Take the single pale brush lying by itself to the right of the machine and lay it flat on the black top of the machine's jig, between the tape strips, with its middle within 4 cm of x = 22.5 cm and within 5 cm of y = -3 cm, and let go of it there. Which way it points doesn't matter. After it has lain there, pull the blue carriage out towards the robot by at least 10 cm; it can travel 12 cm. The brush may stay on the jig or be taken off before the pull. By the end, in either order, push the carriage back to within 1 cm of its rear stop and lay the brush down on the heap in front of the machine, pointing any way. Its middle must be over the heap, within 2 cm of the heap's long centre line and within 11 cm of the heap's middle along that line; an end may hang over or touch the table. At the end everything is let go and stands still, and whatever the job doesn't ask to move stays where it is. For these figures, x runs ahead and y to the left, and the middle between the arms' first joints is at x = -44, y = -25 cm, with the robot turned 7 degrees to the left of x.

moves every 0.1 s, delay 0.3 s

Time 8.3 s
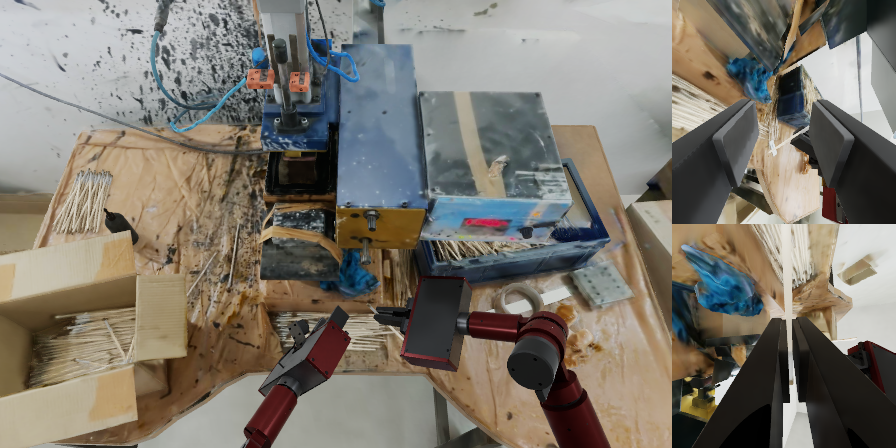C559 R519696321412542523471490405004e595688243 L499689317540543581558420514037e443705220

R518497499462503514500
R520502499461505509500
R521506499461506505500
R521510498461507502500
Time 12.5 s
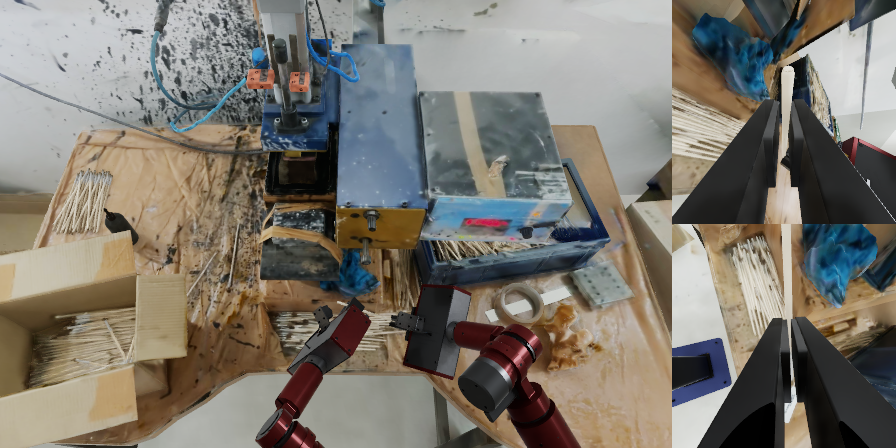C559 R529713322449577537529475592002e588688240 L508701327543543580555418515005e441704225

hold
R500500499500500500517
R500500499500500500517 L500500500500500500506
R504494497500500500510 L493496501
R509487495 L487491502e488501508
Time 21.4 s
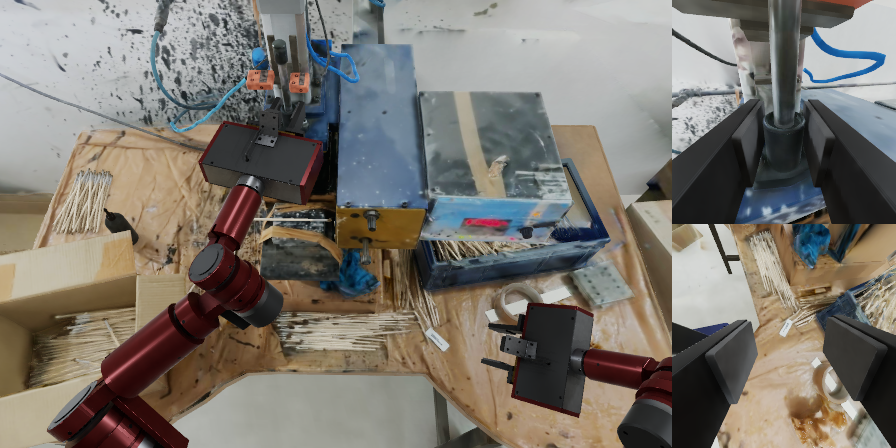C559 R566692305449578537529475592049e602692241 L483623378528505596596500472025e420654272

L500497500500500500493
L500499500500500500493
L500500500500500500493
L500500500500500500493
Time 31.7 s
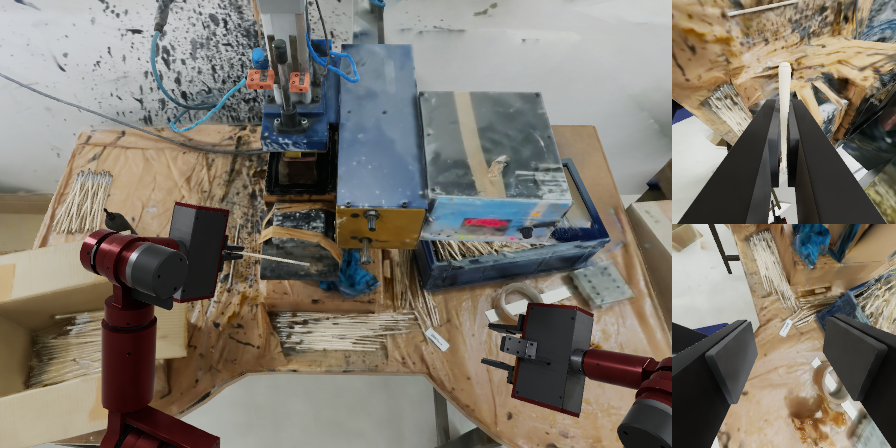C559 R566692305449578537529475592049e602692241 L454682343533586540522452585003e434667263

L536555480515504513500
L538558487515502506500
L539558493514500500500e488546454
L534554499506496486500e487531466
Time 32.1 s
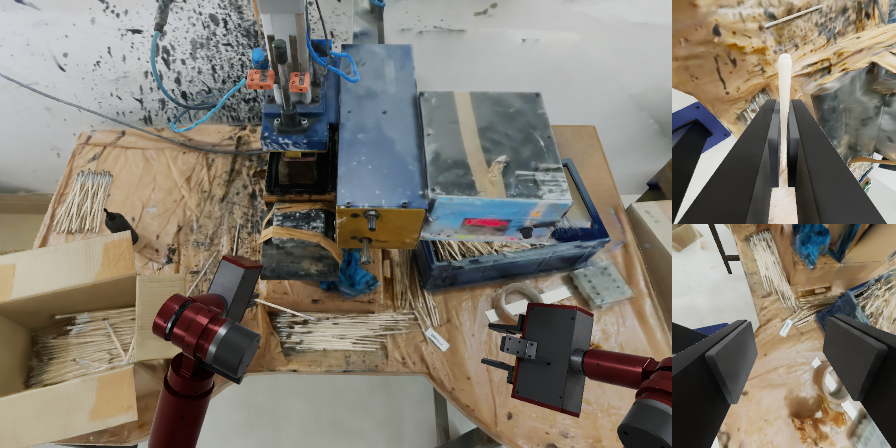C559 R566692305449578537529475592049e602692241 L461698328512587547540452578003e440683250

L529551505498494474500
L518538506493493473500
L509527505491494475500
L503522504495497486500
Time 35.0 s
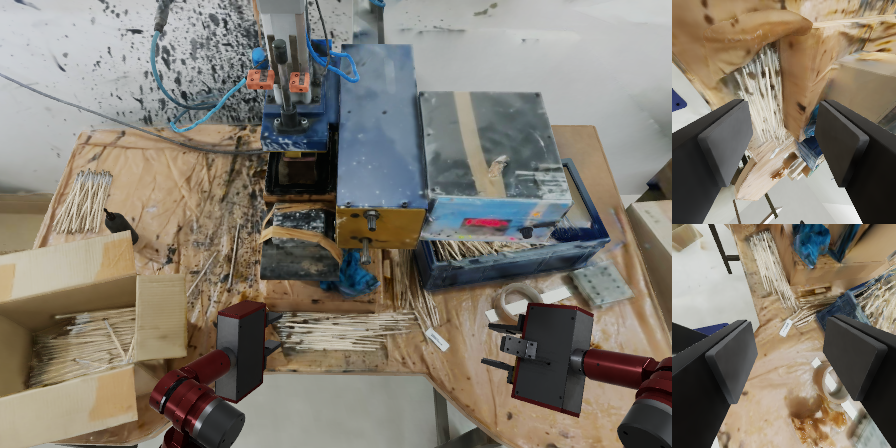C559 R566692305449578537529475592049e602692241 L469712319537575554507439579047e434703231

hold
hold
hold
hold
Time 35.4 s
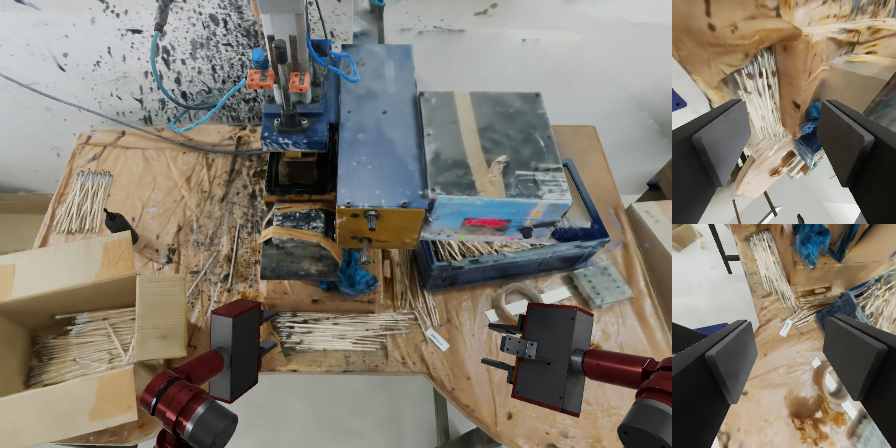C559 R566692305449578537529475592049e602692241 L468709319537575555507439579049e434702232

hold
hold
hold
hold
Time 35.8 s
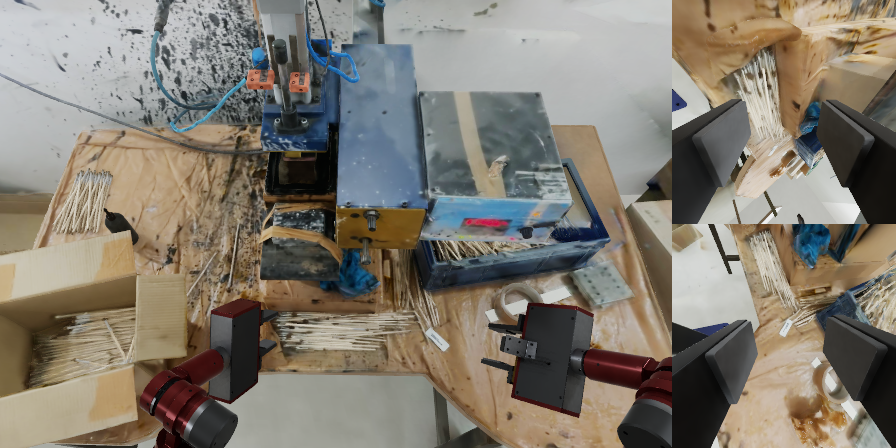C559 R566692305449578537529475592049e602692241 L468709319537575555507439579049e434702232

hold
hold
hold
hold
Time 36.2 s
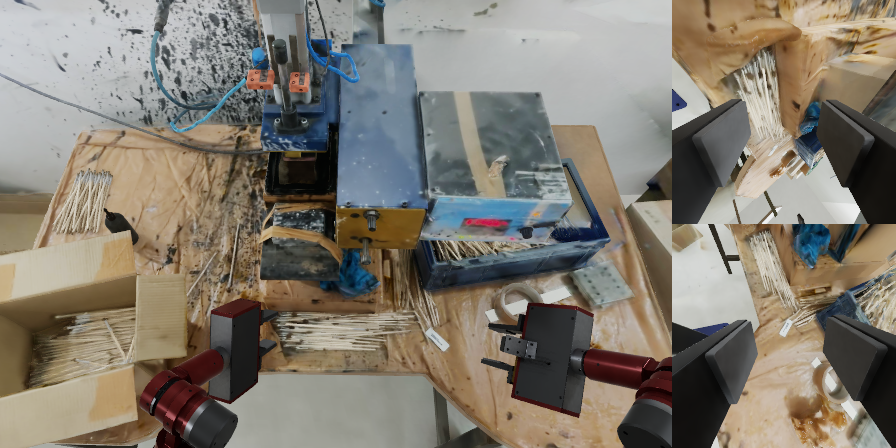C559 R566692305449578537529475592049e602692241 L468709319537575555508439579049e434702232

hold
hold
hold
hold
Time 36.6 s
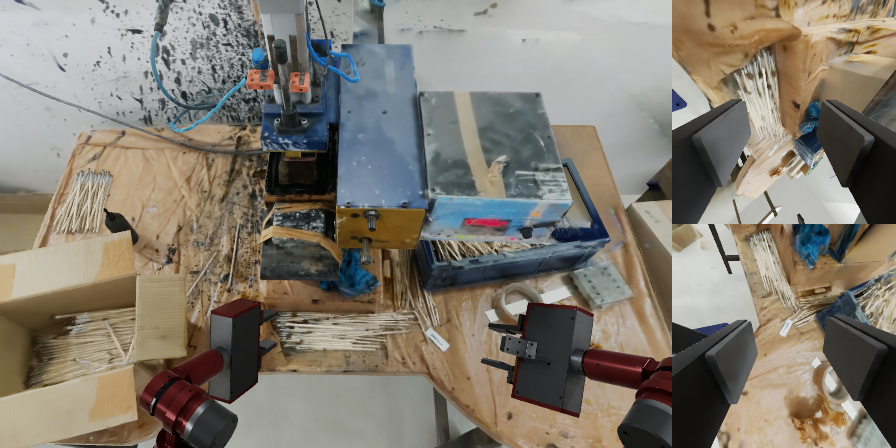C559 R566692305449578537529475592049e602692241 L468709319537575555508439579049e434702232

done
